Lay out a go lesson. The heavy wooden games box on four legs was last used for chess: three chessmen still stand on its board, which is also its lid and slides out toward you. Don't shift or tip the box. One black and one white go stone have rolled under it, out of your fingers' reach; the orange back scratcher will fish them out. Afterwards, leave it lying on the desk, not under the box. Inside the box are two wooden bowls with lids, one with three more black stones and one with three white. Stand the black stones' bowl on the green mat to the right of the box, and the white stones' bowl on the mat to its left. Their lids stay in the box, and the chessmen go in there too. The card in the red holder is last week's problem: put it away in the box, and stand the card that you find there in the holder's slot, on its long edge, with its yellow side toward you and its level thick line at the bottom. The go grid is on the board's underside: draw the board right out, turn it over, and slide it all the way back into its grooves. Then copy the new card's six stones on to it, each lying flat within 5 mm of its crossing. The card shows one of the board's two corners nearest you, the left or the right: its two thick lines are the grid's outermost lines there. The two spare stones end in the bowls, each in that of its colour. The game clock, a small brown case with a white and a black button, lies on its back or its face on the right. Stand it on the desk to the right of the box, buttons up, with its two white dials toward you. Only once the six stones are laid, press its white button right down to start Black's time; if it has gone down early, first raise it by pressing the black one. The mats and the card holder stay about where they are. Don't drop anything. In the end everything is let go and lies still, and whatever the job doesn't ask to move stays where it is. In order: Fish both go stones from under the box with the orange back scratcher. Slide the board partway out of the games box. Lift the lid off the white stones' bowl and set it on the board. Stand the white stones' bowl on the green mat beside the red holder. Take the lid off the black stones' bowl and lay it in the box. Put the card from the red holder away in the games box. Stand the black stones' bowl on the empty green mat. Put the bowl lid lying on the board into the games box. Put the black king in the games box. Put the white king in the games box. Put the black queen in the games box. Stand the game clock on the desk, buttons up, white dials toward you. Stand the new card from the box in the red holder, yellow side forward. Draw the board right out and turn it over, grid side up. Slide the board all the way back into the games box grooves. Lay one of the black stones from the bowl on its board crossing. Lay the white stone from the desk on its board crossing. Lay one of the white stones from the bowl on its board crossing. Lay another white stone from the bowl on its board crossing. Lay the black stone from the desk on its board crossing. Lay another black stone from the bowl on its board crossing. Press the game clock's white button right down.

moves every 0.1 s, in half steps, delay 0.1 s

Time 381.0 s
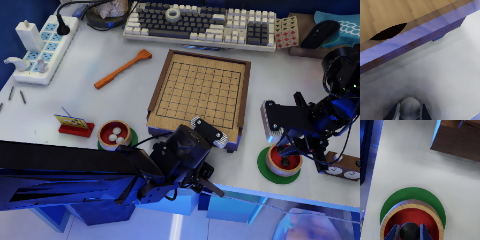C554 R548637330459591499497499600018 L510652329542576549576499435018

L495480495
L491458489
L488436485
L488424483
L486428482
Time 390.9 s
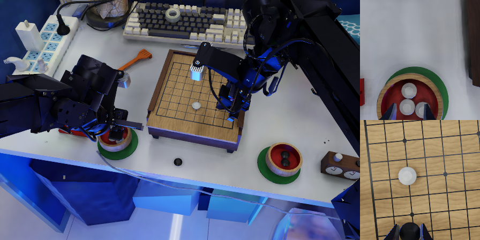C554 R517623350462591513531499595018 L462638347512587547597500475023

hold
hold
R496504502 L496504501
R491506505 L494508503
R491514505 L497532508
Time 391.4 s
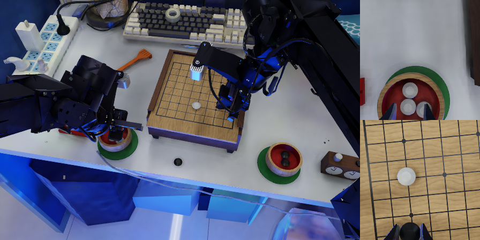C554 R517624351462591513531499595018 L461638347512587547597500475023

R494520501 L504552516
R494518499 L506548513
R494510499 L507528511
R496498501 L507510509
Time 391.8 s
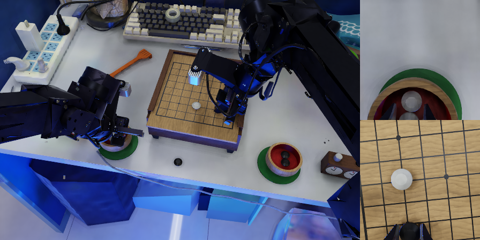C554 R516628351462592512531500595018 L461646349511588546597501476023

R496494501 L505510507
R498494498 L504506503
R498494498 L504502501
R498496498
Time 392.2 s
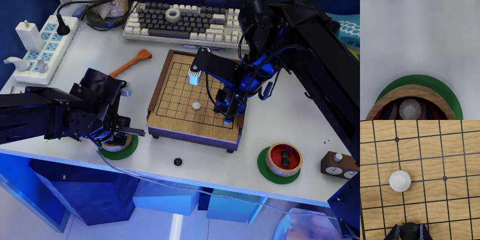C554 R516628351462592513532500595018 L461648350511587547597500476023

R498494498
R498496498500500500514
R498496498500500500506
R500496498
hold
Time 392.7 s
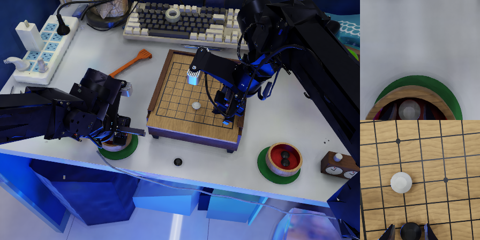C554 R516628351462591513531500595024 L461648350512587548597500476023

hold
hold
hold
R502492500 L500502498498500500477
R504486498 L500502498498500500477
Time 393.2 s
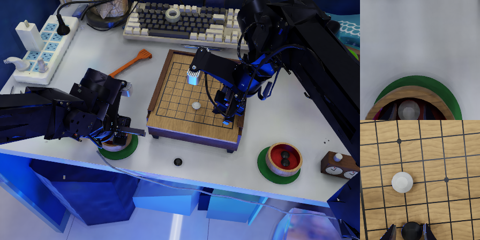C554 R516627351462591513531500595023 L462648350512587548597500475018

R506478497 L498502498498500500483
R505472495 L498502498498500500483
R527476490500514502500 L498490498498500500483
R550488481501528504500 L498478498
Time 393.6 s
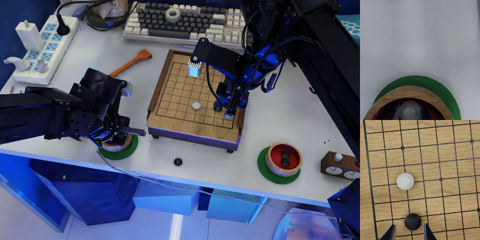C554 R516621350462591514532499595023 L462648350512587547597499475018

R563492490505538505500 L498450500
R561490500509542505500 L500422502
R538500501506530503500 L501428506506500497490
R542506497504530503500 L501462504
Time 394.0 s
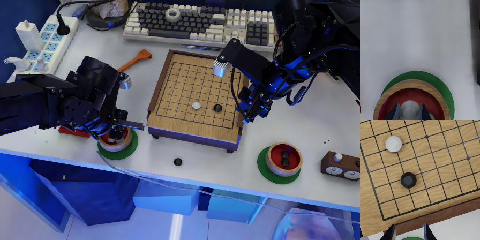C554 R529620346465590524554499584023 L461638350512588546597499475018

R551506491507536505500 L500488500
R563502492507544505500 L501488504
R568500495509548505500 L501488506
R564502494507546507500 L501488506
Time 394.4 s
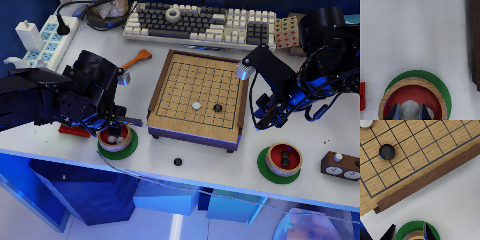C554 R537620343469589533570498571023 L461638349512588545597499475018

R563504492507546507500 L501488506
R562504494507542505500 L501488506
R552502495506536503500 L501490506
R542502497506530503500 L501494504
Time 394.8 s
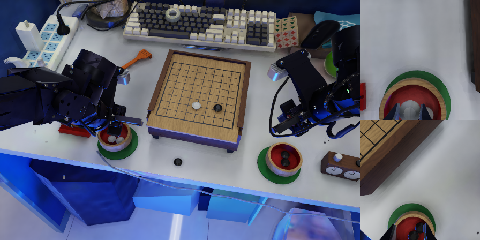C554 R549621340477587543587499549023 L461637349513588546597499475018

R524502501504518501500
R522504501504516501500
R522504499502514502500
R524504499502514502500
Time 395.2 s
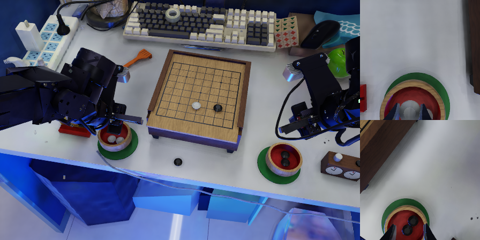C554 R554621339481586548592499538023 L462637350513588547597499475018

R520502501502512502500
R518504502502512502500
R518504502504512499500
R518504500504512499500
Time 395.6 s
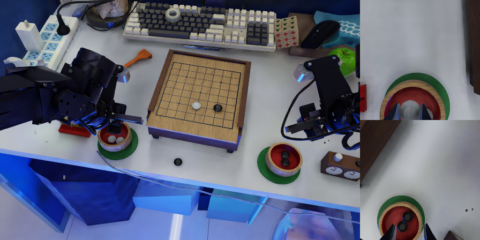C554 R557621338485585550595500530023 L462637350513587547597499475018

R514502502502510500500
R511502505502506500500
R505504505
R503504506
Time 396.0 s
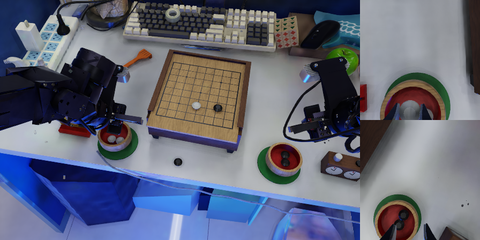C554 R559621337486585551596500527023 L461637350513587547597499475018

R502504504
R502504504
R502502504
hold
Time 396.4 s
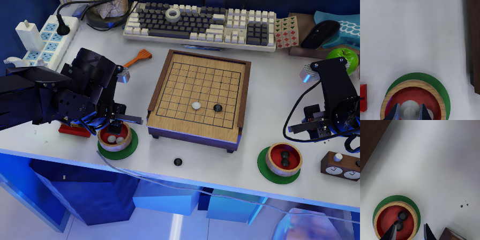C554 R559621338487585551597499526023 L461637350513587547597499475018

hold
hold
L522480501500514500490
L546462500500530502490
L564450498500540500490
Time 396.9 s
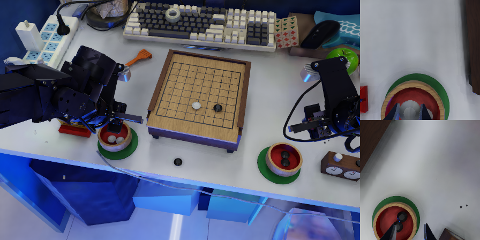C554 R559621338487585552597499526023 L463634351514587547596500471018

L566458494496544501490
L561464492494544503490
L561464490496544502490
L565470490496544502490
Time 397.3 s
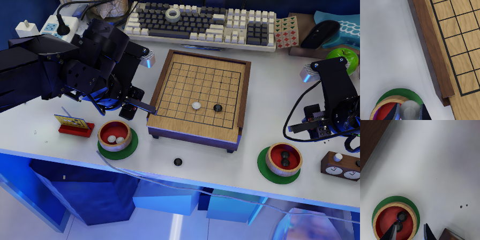C554 R559621338487585551597499526023 L476623352527586543584501445018

L567474489496544501490
L567486489494544501490
L569490489494544503490
L571502491496544502490
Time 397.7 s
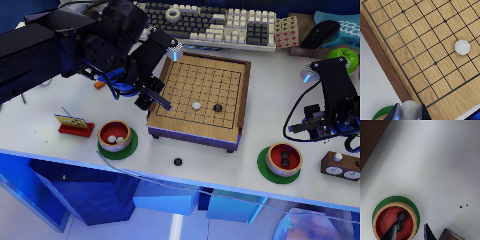C554 R559621338487585551597499526023 L488618352536587534567501426018

L573510489496544501490
L569518489496542501490
L561520488496536501490
L551518489496530501490
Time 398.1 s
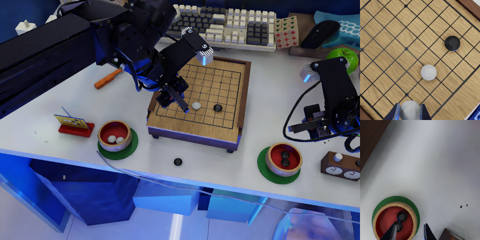C554 R559621338487585551597499526023 L500620353542587525547502412018

L531512490496520501490
L525510491496516499490
L527510490496516499490
L529512490496516499490
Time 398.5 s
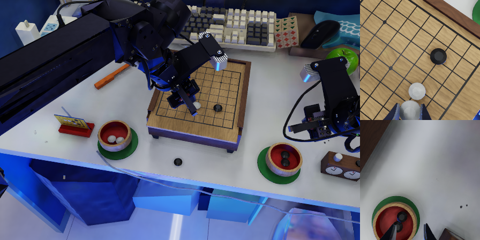C554 R559621338487585551597499526023 L504621353545587521538502408018

L526512487494514501490
L523510487494512499490
L521510487494512499490
L521510489496512499490
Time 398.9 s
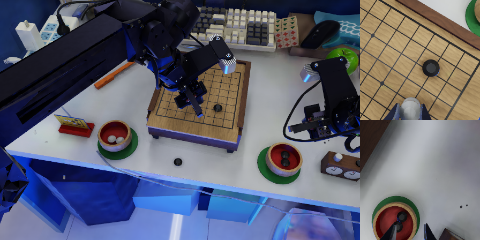C554 R559621338487585551597499526023 L508622353545587517532502405018

L521510489496512499490
L517508488496508499490
L511506489494506499490
L507504489496504499490
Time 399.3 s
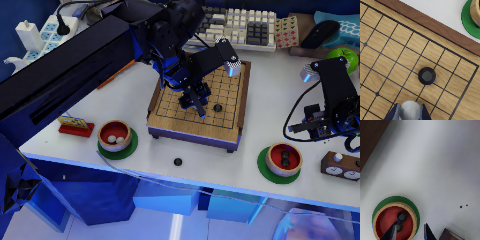C554 R559621338487585551597499526023 L510623353546587516529502404018

L505504489
L505504491
L507498493
L505498493
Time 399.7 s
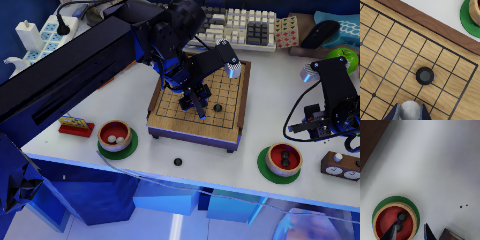C554 R559621338487585551597499526023 L510624352546588514528501404018

L503500494
L501502496
hold
hold
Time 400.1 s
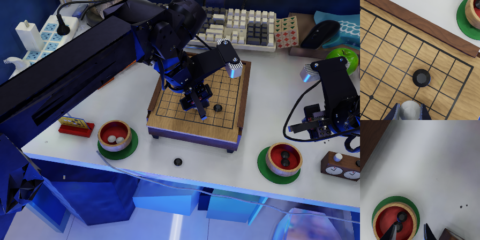C554 R559621338487585551597499526023 L511624352547587513527500404018

hold
L504512499
L510522501
L510520503
L509514505
L503510506
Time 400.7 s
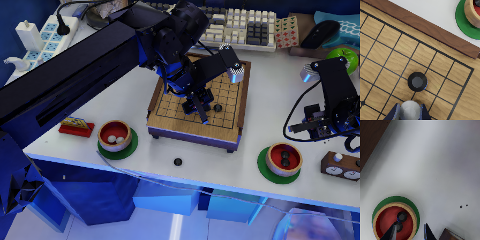C554 R559621338487585551597499526023 L512626351547588513526500404018

L503506506
L501506504
L501506504
L501504504
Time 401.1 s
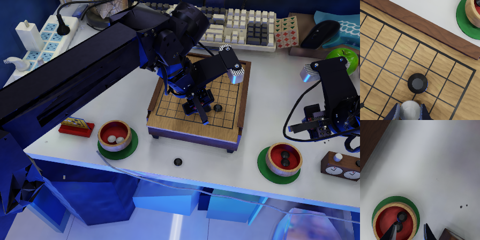C554 R559621338487585551597499526023 L512627351547588513526500404018

L502502504
L501502504500498500514
L500502502500498500506
hold
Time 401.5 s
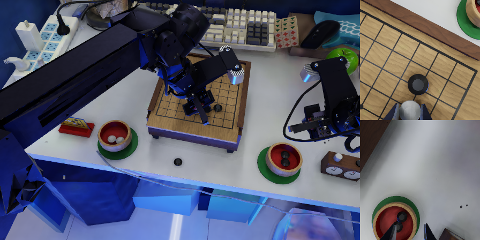C554 R559621338487585551597499526023 L512627351547587513526500404022

hold
hold
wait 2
R476502483 L498494500
R451502466500502502500 L498490500
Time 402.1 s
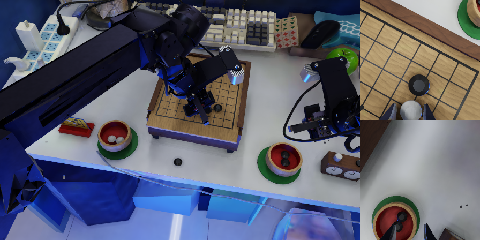C554 R559621337488585551597499525023 L512627351547588513527500404023

R436498458 L496486499
R436494460504504501500 L494482497
R438498460504506501500 L492478497
R440498459502506502500 L492472499
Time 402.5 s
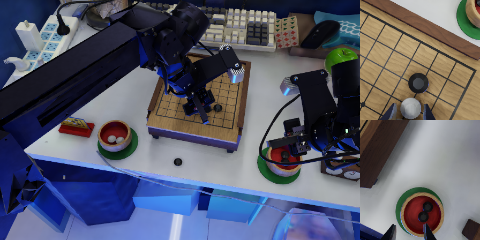C554 R548621330487585552597499525023 L512626351546588513527500404023

R439502466502506502500 L471470496500510502500
R438506470502506502500 L453472492501520504500
R438510472 L446470489500524502500
R437516482504506501500 L444474489500528502500
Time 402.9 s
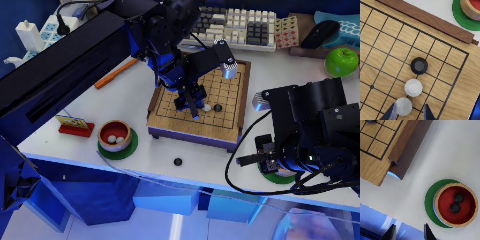C554 R535622323487584552597500524023 L506621351546588510522500402023

R434524490504506501500 L443484483500532502500
R435528496504506501500 L445490481500534502500
R440534506502506500500 L446492485500534502500
R441538514502506500500 L448498485500534502500
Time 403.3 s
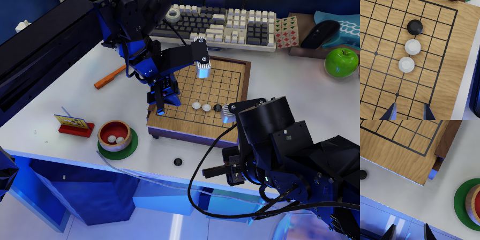C554 R521628321488584554598500522023 L494619350545589502502501400023

R442538520504506501500 L449502482498532502500
R440534520506506501500 L450508484500532500500
R440534522506506501500 L452512484500534500500
R442534522504506501500 L454514486500532500500
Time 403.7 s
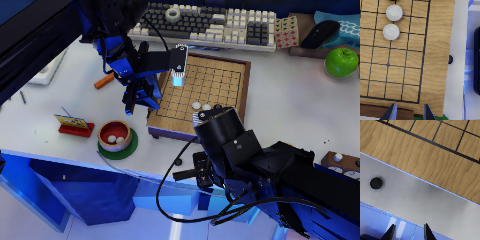C554 R511635323489583554598499520023 L485621349543590495486501401023

R442536522504506501500 L456520484498532500500
R440536522504504501500 L456528484498534500500
R442536520 L458528485500532500500
R467520512 L456534486498534500500
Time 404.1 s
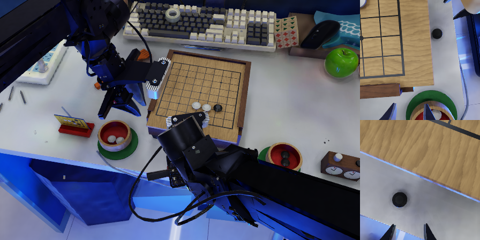C554 R500643327490583555598500519023 L476626347540591487468501405023

R491504507 L456534486498534500500
R501496504 L458534487498530502500
R502496504 L474526487498520502500
R502498504 L480520488498516502500
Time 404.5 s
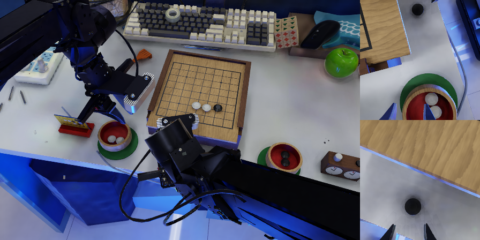C554 R496645327489582556598500519023 L469631346536591482452501412023

L481518490498516500500
L477518493498514500500
L479518493496512501500
L483518492496512502500
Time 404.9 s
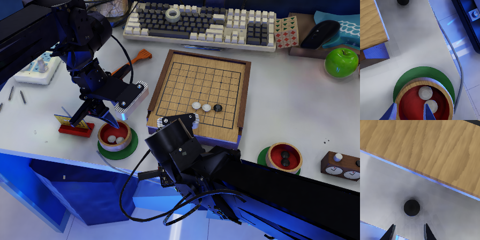C554 R497645328490582556598500518023 L465634346534592479445502417023

L485516492496510502500
L485514490496510502500
L485514490496510501500
L487512490496508501500
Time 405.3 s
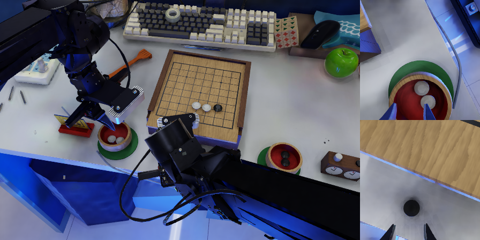C554 R497645328490582556598500518023 L463637346532592478440502420023

L491508491496506501500
L495506493
L497504494
L497504494
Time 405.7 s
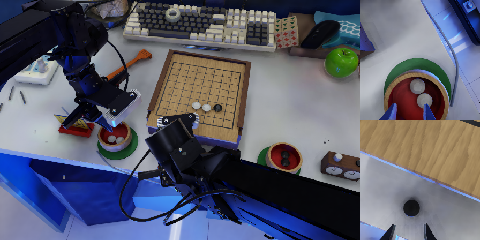C554 R497645328490582556598500518023 L462637345532592477438502421023

L497504492
L497502492
L497502494
L498502496
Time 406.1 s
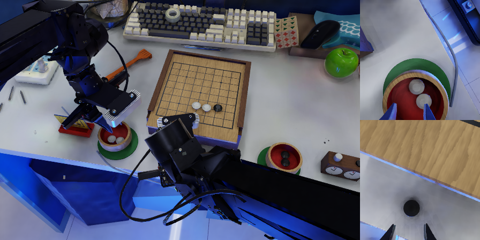C554 R497645328490582556598500518023 L462638345531592476438501422023

hold
hold
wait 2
L502502498498486500500
L503506496498474500500
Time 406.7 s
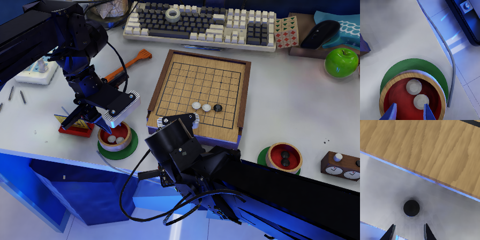C554 R497645328490582556598500518023 L462638344531592475438500421023

L508528497500478498500
L514544502504490498500
L514542502
L512528502
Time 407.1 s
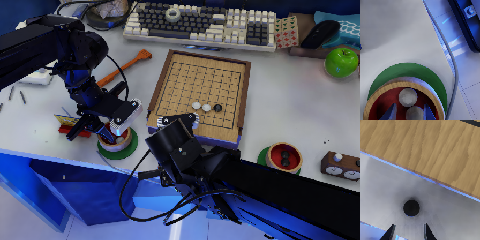C554 R497645328490582556598500518023 L462644343533592477445499416023

L508518501
L506514501
L504510501
L504506499
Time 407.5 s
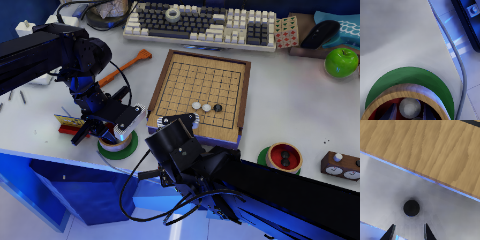C554 R497645328490582556598500518023 L463647343533592478445500416023

L504504499
hold
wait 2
L502502500500498498477
L502502498500498498477
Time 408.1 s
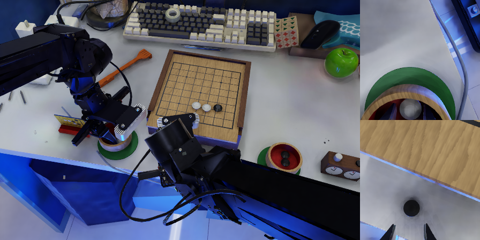C554 R497645328490582556598500518023 L463648343534592478446500416021

L500502500500500500483
L500502500500500500483
L500502500500500500483
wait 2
L500488500
L500476500
R497514508 L500450500
